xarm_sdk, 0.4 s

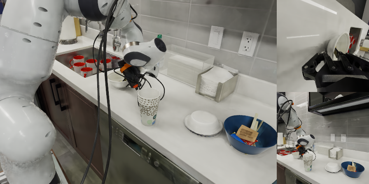R 540 359 37, -8 64 -76, -7 76 65, 32. Camera 13 -455 539, 52 69 -50, 80 -60 0
arm.set_servo_cartesian([540.1, 359.5, 37.2, 139.5, -0.9, -174.1])
arm.set_gripper_position(309)

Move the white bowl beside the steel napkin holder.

arm.set_servo_cartesian([544.7, 368.4, 33.4, 139.0, -0.3, -173.9])
arm.set_gripper_position(305)
